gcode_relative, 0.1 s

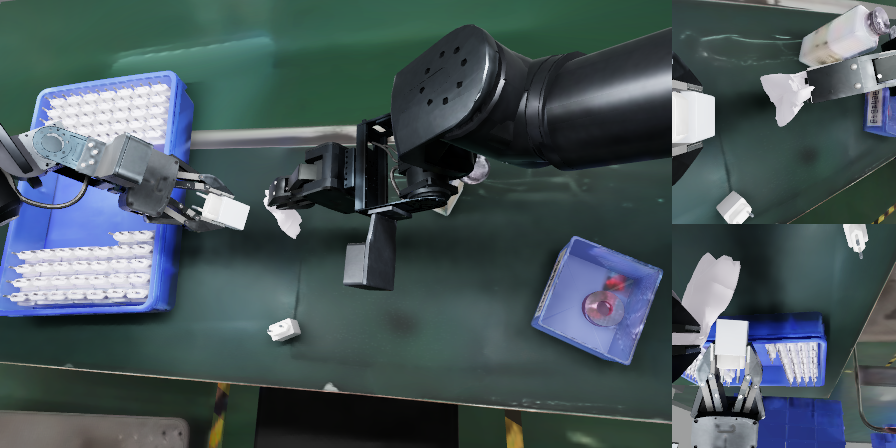R 341 -17 225, 0 87 -50, 0 50 87, 9. L 339 92 183, -10 -63 -77, -98 21 -5, 36. Camera 160 -194 715, 28 20 -94, 5 -98 -19

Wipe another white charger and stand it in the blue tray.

T1 G91 G1 X0.4 Y-0.4 Z2.0 A0.0 B0.0 C0.0 S0.0
T2 G91 G1 X3.0 Y12.1 Z-0.6 A1.2 B-0.8 C-3.5 S0.0
